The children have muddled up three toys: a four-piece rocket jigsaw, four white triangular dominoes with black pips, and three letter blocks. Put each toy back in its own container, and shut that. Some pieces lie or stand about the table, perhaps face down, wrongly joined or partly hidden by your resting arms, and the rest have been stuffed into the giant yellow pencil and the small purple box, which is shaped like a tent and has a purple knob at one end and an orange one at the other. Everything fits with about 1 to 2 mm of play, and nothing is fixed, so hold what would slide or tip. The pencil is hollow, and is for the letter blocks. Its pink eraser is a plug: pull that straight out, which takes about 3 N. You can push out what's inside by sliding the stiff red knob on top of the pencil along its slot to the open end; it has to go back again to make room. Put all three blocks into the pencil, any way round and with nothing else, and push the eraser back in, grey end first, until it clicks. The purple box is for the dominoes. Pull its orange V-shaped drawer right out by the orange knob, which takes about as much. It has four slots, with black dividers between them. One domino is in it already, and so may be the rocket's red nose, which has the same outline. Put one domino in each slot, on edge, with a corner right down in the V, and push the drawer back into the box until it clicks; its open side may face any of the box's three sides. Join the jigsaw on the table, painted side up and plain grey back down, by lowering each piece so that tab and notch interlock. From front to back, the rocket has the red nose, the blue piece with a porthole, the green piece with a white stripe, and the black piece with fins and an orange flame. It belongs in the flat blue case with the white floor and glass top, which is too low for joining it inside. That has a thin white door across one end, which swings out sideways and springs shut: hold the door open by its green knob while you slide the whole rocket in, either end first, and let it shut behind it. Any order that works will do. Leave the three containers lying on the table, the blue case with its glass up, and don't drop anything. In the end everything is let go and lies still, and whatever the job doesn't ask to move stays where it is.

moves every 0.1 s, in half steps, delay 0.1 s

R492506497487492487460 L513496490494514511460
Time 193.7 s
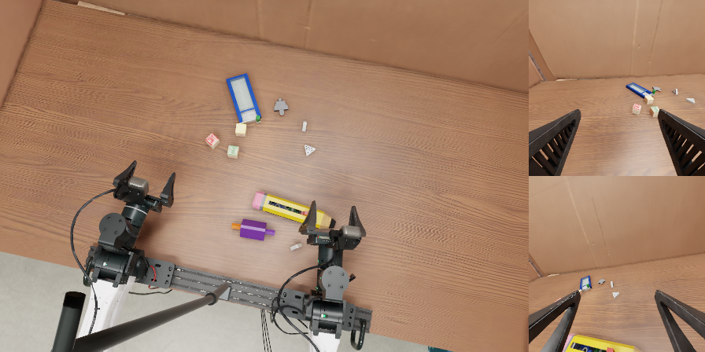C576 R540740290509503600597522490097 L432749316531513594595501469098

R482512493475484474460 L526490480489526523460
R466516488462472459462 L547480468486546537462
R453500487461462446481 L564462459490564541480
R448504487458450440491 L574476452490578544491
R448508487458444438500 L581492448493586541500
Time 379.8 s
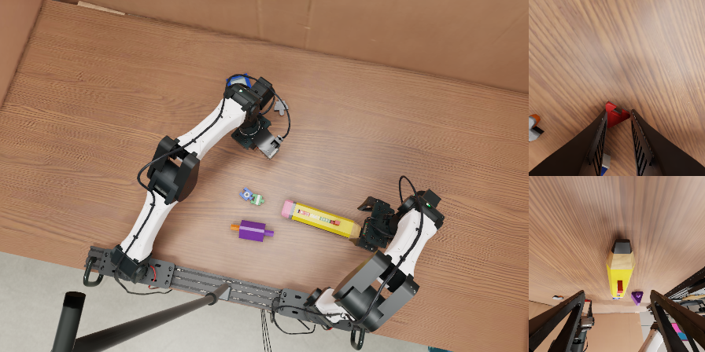C576 R562771285452587514470499405085 L491788346516598484432499426028

L503506489494500497500
L501506490
L501504493
L501504496
hold
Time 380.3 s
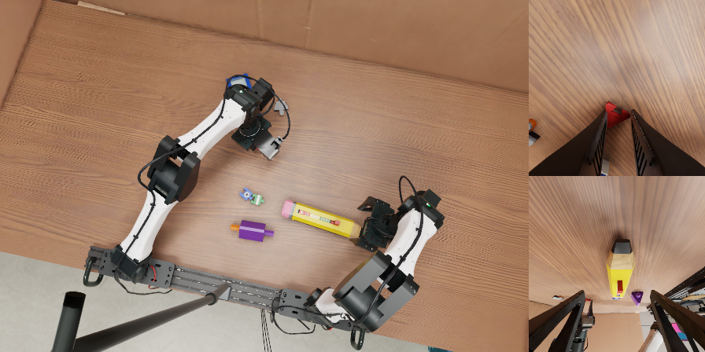C576 R562771285452587514470499405085 L492789345517597482432499427028

hold
hold
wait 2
L500502500499500501536
L500502500499500501536
L501498501500500500519
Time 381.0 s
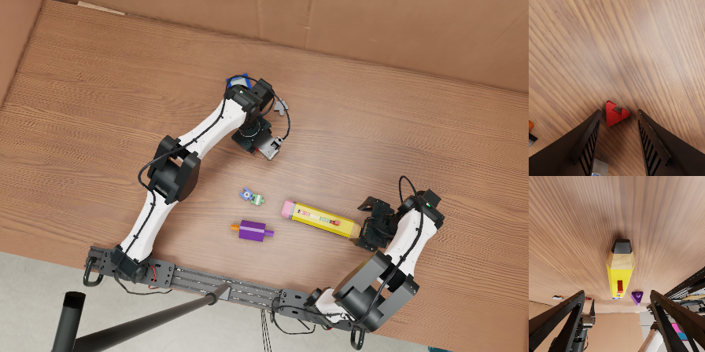C576 R562771285452587514470499405085 L492790345517597482432498427054

L503492506
L506478509
L508468514
L507452516
L503446514
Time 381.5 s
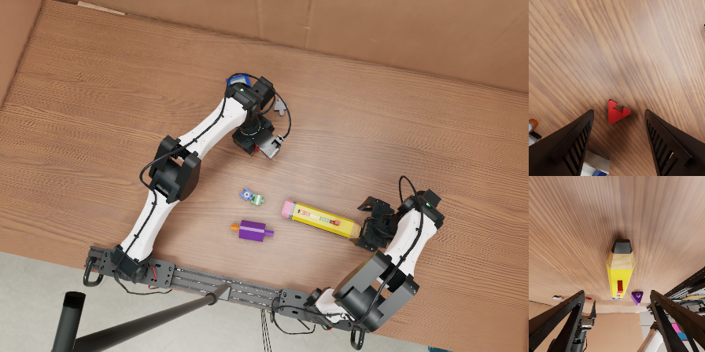C576 R562771285452587514470499405085 L492787345517597481432497427063

L487448484500490494500
L475450460500480489500
L454452416494468483500
L448436396493458476500
L443438379489454472500
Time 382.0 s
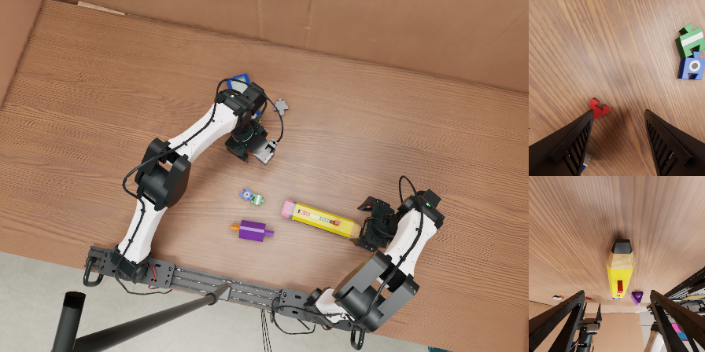C576 R562771285452587514470499405085 L487784337522596481439498421063

L441452372483452472500
L450472375480456474500
L460482382480460477500
L486502421485472484500
L507516453489484491500
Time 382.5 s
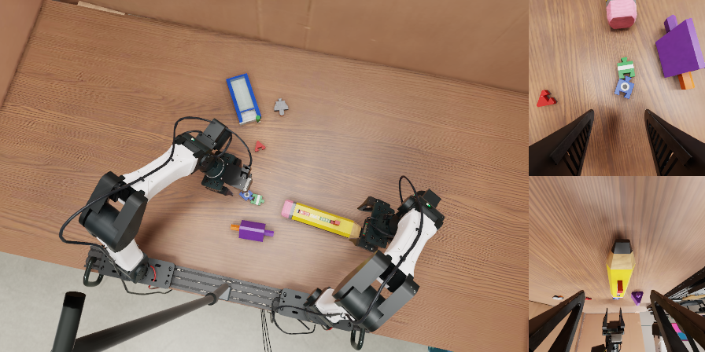C576 R562771285452587514470499405085 L476780312542589483462500407063

L514512480494490494500
L509506483494496497500
L502502484
L501500487
L500502489
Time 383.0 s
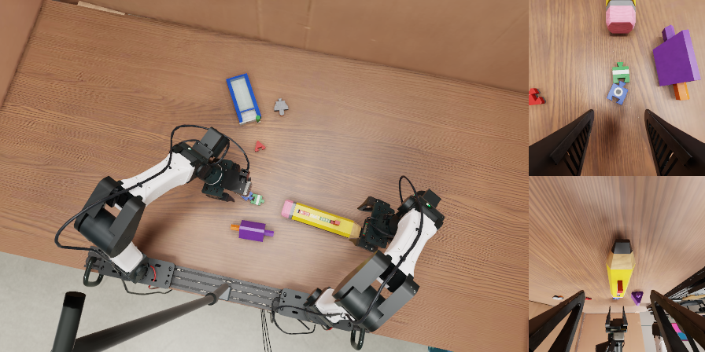C576 R562771285452587514470499405085 L477782310545588483468499405063

L500502489
L503500492
L503498494
L503496497
hold
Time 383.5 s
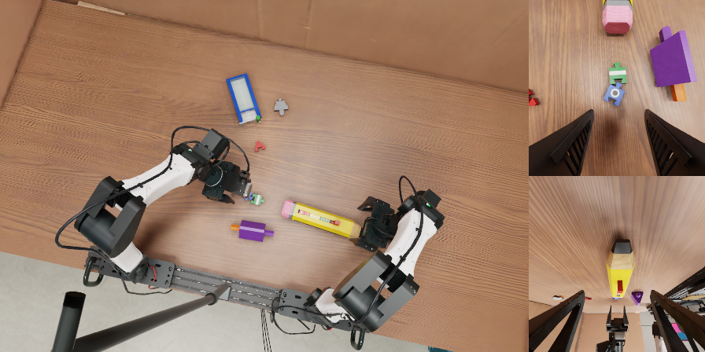C576 R562771285452587514470499405085 L477782308545587482468497405063

L501496501
L501496501
L501496501
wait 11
L500492506501514501489
L499486510501526504489
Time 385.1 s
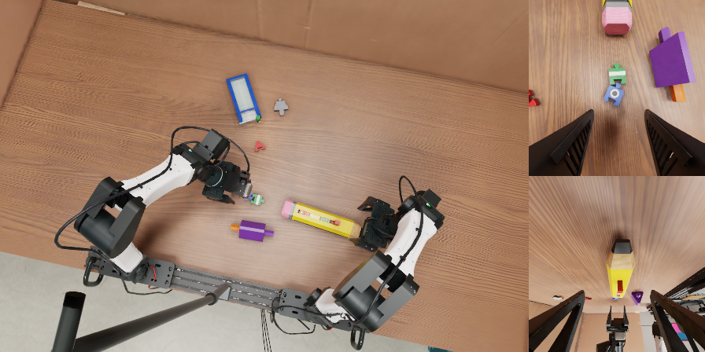C576 R562771285452587514470499405085 L477782308545587482468497405061

L504474524503546500495
L510474535506562497500
L513494530504564493500
L515510524506558492500
L514530511504540493500
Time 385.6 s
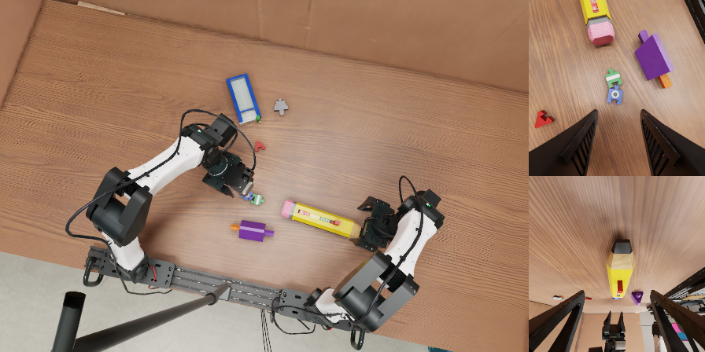C576 R562771285452587514470499405085 L478776311537588469442496419053

L514542503503524494500
L508536500500512497500
L504528496497506500500
L499524493494504503500
L496524493493504504500
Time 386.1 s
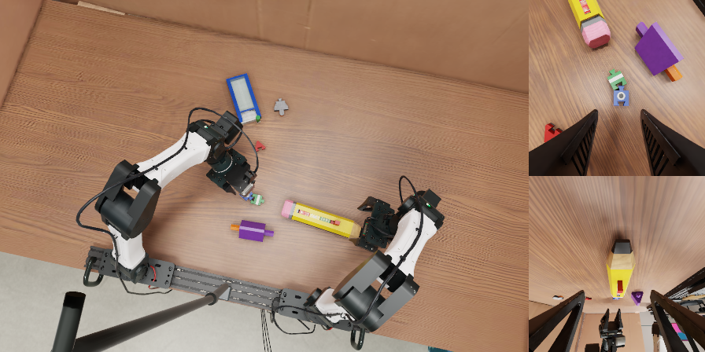C576 R562771285452587514470499405085 L480779313536588468433501426053

L496524493493504504500
L496524493493504504500
L497516494494502503500
L499506499
hold
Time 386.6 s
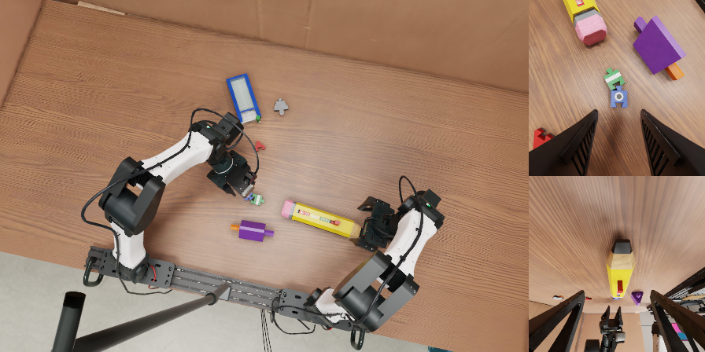C576 R562771285452587514470499405085 L480781313535587466432499427053

hold
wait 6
L506510497
L510524490
L513534482
L511542472
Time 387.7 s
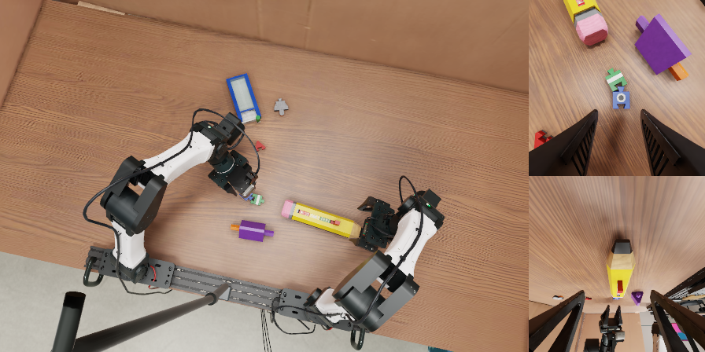C576 R562771285452587514470499405085 L481783313536587466431500427053

L506546469493500504500
L506544472493498504500
L500532477496498504500
L496518482496498504500
L494510486496496504500
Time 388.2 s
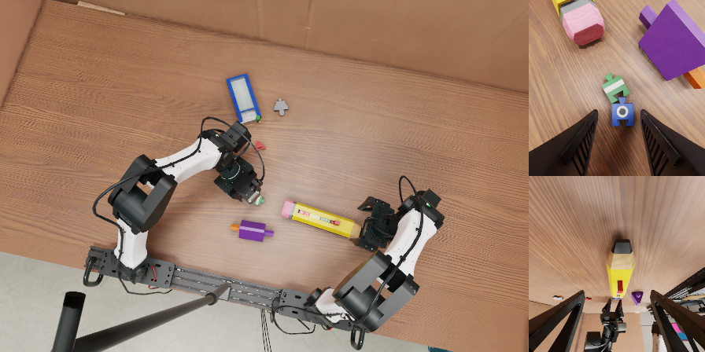C576 R562771285452587514470499405085 L484789310535587465430500428053

L494510489
L494510489
L494510489
L494508491
L497504494
